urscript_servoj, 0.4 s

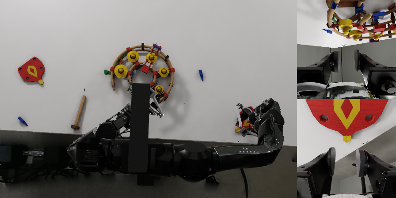R joints 28 65 -69 56 -66 19 73, 143 -385 50, -33 38 -86, -75 -66 0, 38. L joints -3 -19 50 115 -8 12 41, 263 -31 140, 71 -50 -50, 60 80 4, 31. Camera 10 -17 1560, 15 1 -99, 7 -100 0
servoj([0.4950, 1.1347, -1.2085, 0.9771, -1.1606, 0.3300, 1.2661]) # right
rq_move(141) # right
servoj([-0.0541, -0.3359, 0.8762, 2.0050, -0.1331, 0.2103, 0.7189]) # left
rq_move(161) # left

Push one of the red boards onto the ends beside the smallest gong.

servoj([0.4805, 1.0943, -1.2138, 0.9363, -1.1633, 0.3143, 1.2476]) # right
rq_move(138) # right
rq_move(159) # left
